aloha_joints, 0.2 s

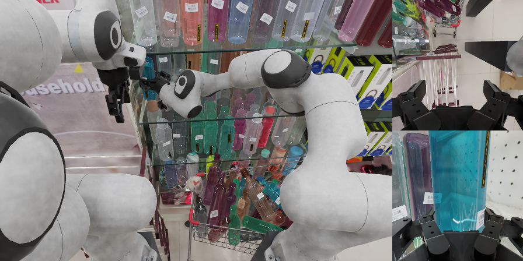R joints -6 76 56 -78 150 144 -78, 719 257 127, 75 66 0, -66 75 -2, 61. L joints 0 -39 0 -155 0 112 46, 316 252 280, -7 -1 -100, -100 0 7, 85. Camera -215 48 768, 68 -1 -74, -1 -100 0
[0.008, -0.688, 0.008, -2.700, -0.006, 1.947, 0.805, 1.00, -0.110, 1.335, 0.970, -1.365, 2.624, 2.520, -1.357, 0.72]

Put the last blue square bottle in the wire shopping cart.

[0.008, -0.688, 0.008, -2.700, -0.006, 1.947, 0.805, 1.00, -0.103, 1.378, 0.978, -1.329, 2.617, 2.522, -1.359, 0.26]
